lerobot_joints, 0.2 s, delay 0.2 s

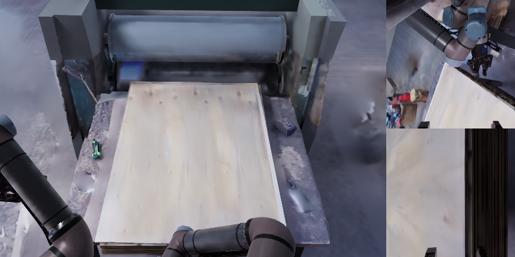R joints 158 -76 116 15 142 140, 233 29 150, 87 3 -50, -50 1 -87, 41. L joints 141 -95 60 -12 -130 44, 169 473 618, 19 -80 -57, -31 50 -81, 60. Camera -556 20 1494, 75 -1 -66, 0 -100 1
{"right_j1.pos": 157.7, "right_j2.pos": -75.5, "right_j3.pos": 115.6, "right_j4.pos": 14.6, "right_j5.pos": 142.3, "right_j6.pos": 140.3, "right_grip.pos": 46, "left_j1.pos": 141.1, "left_j2.pos": -95.3, "left_j3.pos": 59.5, "left_j4.pos": -12.1, "left_j5.pos": -130.4, "left_j6.pos": 44.2, "left_grip.pos": 69}

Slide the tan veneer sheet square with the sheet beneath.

{"done": true}
